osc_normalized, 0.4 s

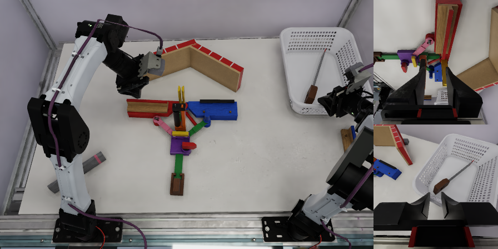R 372 -421 130, 84 43 -32, 45 -89 -1, 31. L 381 155 172, 0 -51 -86, 100 -4 2, 38. Camera -177 -14 929, 50 3 -87, 0 -100 -3

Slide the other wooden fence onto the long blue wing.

[-0.211, -0.204, -0.021, 0.014, -0.036, -0.210, 0.33, 0.000, 0.000, 0.000, 0.000, 0.000, 0.000, 0.15]
